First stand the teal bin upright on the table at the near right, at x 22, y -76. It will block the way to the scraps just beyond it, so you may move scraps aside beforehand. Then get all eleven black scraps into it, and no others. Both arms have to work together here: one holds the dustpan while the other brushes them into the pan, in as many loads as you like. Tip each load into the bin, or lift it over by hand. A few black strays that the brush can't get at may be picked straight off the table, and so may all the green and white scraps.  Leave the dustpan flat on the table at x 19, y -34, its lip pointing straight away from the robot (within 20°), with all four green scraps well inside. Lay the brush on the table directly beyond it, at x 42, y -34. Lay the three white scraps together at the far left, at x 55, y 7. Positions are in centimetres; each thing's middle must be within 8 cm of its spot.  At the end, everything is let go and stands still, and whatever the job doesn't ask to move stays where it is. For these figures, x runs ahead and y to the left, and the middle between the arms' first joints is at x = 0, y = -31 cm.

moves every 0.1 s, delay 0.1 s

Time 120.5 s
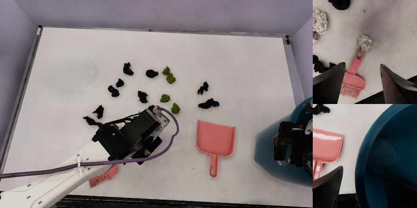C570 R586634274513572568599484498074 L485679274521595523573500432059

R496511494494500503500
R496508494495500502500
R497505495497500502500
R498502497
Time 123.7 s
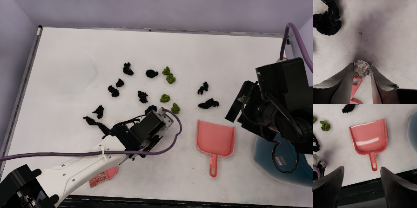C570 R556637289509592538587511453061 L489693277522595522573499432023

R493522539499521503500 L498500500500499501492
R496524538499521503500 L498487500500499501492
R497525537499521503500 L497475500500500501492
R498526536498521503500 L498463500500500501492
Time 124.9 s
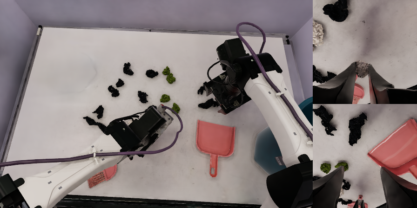C570 R552670312514598511547503412061 L488684277519596521573501432018

R503512514499511501500 L505488504502500497500
R502509512500509501500 L503492502
R502508510500507501500 L501497500
R503509509499507500500
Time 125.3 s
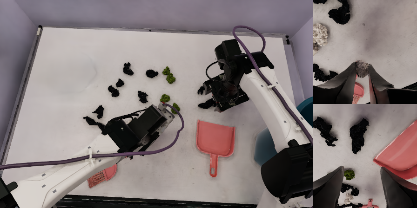C570 R552674314513599508539502408061 L489680278521595523573500432018

R504511509498506500500 L500502499
R504510508498506500500 L501502499
R504508508499505500500
R504506508499505500500
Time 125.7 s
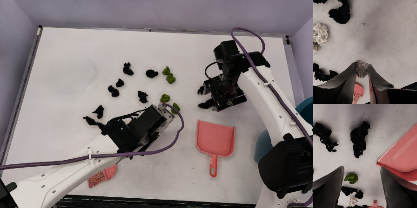C570 R552678315512599505534500406061 L489680278521595523573500432018

R504506508499505499500
R504504507499504499500
R504503504
R504500503
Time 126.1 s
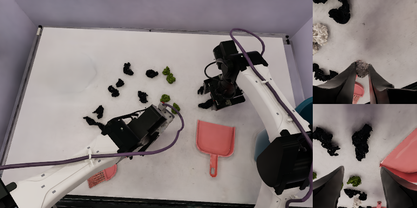C570 R552680316512599504531500405061 L489680278521595523573500432018

R504499503
R504499503
R505498503
R504499503
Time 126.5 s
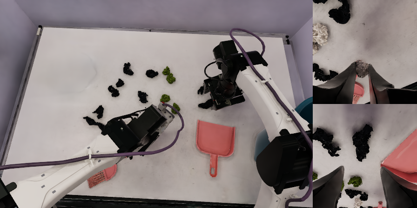C570 R552680317512599505530501405061 L489680278521595523573500432018

R504500501
R503501498
R502501496
R502500496
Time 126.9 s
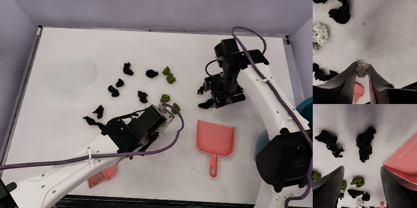C570 R553680318512599505529501404061 L489680278521595523573500432018

R502500497
R501500499
hold
hold
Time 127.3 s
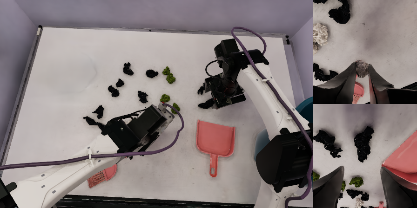C570 R553680317512599504529500404061 L489680278521595523573500432018

hold
hold
R503512501 L490501510501499500500
R504524501 L480500521502498499500
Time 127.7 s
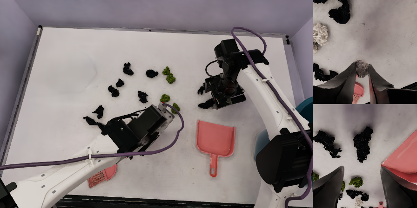C570 R553680317513599503529500404061 L489680278521595523573500432018

R505532502 L471500529503498498500
R506537501 L465500535504498498500
R505532504 L465500533504499498500
R504528505 L469498531505501498500
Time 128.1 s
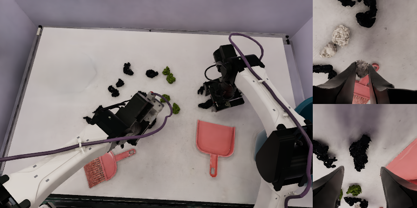C570 R555688316513599501528497404061 L480680288521594526578500437018

R503522505503498501500 L470497530505502498500
R502520503502498501500 L470498530505502498500
R502515501 L469498531505502498500
R501511501 L470498533505501498500
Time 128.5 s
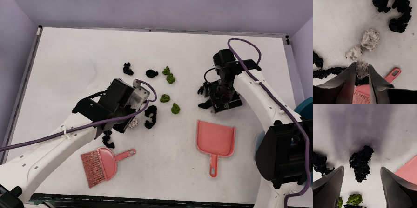C570 R555692318513599503528499404061 L470680298522593531580501439018

R501509500501498500495 L471498534505501498500
R501508498500498500495 L472498536505501497500
R502508497500499500492 L473495538506502497500
R501507497499499500492 L473494539507502497500
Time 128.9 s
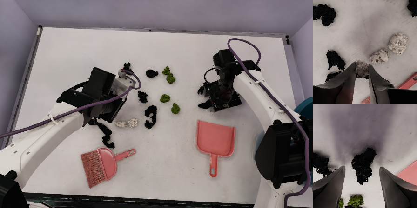C570 R555693318513599504529500404056 L460681308523591533582501442018

R501506498499499500492 L473493539507502497500
R501502500500499500492 L473494538507501497500
R501501500500499500492 L473494538507501497500
R501501500500500500492 L472494538507501497500
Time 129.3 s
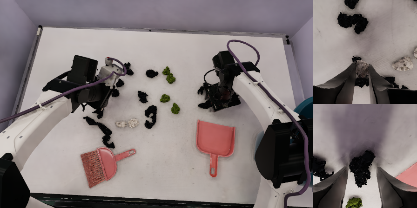C570 R555694318513599504530500405044 L450680319524589538583501445018

R500501499500500500492 L472494538506501497500
R500501500500500500492 L472494538506501497500
R500501500500501500492 L472494537506501497500
R499500501501501500492 L472494535506501497500
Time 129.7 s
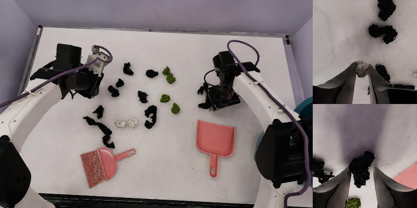C570 R556694317513599503531498405034 L441680331525587543585501448018

R499500502501501500492 L472495534506501497500
R499500502501501500492 L471495534505501497500
R499500503502501500492 L471495534505501497500
R499500503502501501492 L471495534505501497500
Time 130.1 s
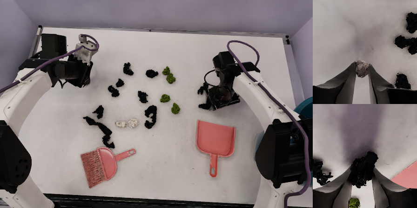C570 R556694317513599502531498405028 L432679342526584548587502450018

R499485503502501501495 L474496529504501497500
R499470503502501501495 L476497525503501497500
R499463503502501500506 L482497519502501497500
R498448504 L483498518501501497500
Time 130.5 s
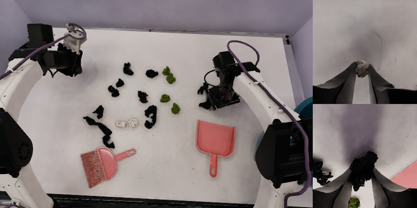C570 R556693317513599502531498405028 L423679352526581553588502453018

R499438502 L482499518501501497500
R500439498 L484499516
R500451495 L483506514501501498500
R501464492 L485512512
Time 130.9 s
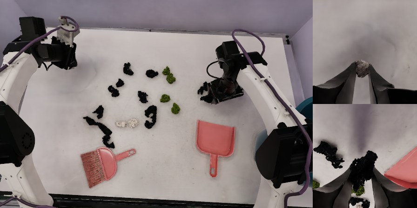C570 R555683320513599504531500405028 L418679359527580554589502454018

R501472491 L489519509501501498500
R500474495 L493524508
R499474497 L497523504
R499474499503501501500 L499522504502502499500
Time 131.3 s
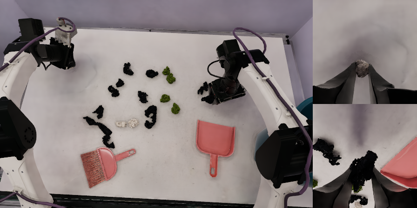C570 R556682318514599501531497405028 L415685361527580554589501455018

R499475500503501501500 L500517502502502499500
R499480501503500501500 L500511502
R499490500 L500506502501502499530
R499500498 L500503502501502499530
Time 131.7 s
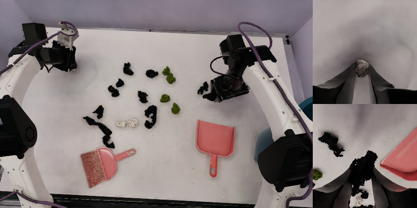C570 R556674318513599506530501405028 L415688361527579554589501455025

R499506498 L500503501501502499523
R499507499 L499502501
R499507500
R499506500
